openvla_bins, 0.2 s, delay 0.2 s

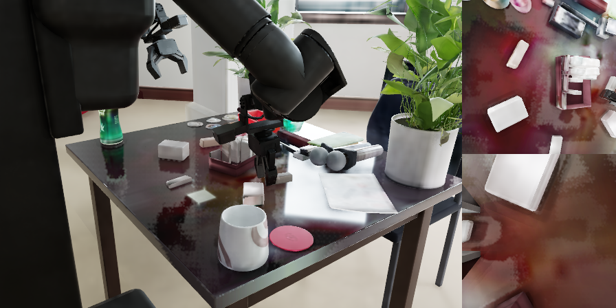R 92 60 1070, 10 90 42, -36 -36 86, 41. L -181 -234 1277, 33 94 10, -62 29 -73, 107. Camera 475, 0 -93 -37

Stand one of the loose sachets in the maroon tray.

128 128 128 128 127 127 37 128 128 128 128 128 128 255
